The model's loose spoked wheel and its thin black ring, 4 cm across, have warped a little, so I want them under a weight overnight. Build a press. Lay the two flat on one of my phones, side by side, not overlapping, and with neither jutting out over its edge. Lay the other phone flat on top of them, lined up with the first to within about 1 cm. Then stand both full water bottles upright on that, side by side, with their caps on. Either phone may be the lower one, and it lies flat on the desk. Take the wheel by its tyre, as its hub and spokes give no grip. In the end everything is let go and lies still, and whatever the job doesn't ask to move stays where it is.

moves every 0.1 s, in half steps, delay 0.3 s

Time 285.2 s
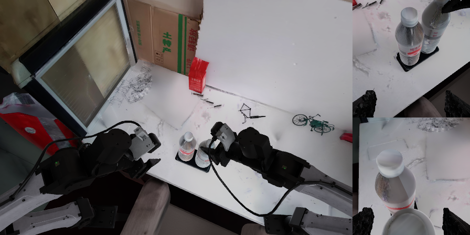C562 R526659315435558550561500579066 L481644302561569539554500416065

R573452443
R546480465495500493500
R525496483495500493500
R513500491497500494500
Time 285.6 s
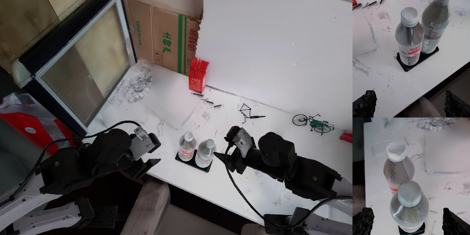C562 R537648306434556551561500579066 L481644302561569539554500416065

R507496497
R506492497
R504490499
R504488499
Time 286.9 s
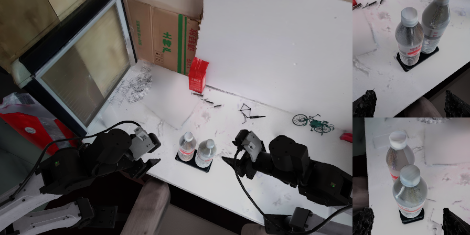C562 R540647304436559549561500579066 L481644302561569539554500416065

hold
hold
hold
hold
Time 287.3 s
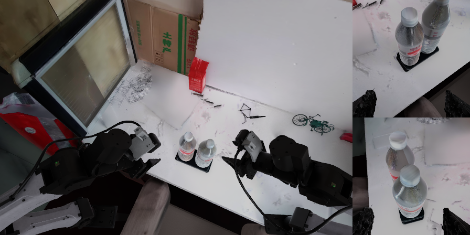C562 R540647304436559549561500579066 L481644302561569539554500416065

hold
hold
hold
hold
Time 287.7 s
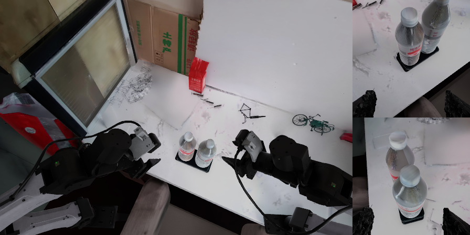C562 R540647304436559549561500579066 L481644302561569539554500416065

hold
hold
hold
hold
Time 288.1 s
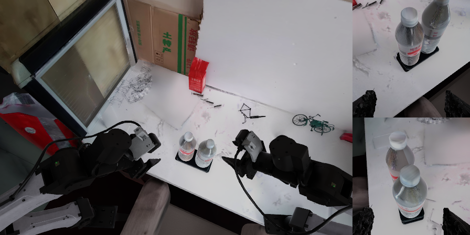C562 R540647304436559549561500579066 L481644302561569539554500416065

done
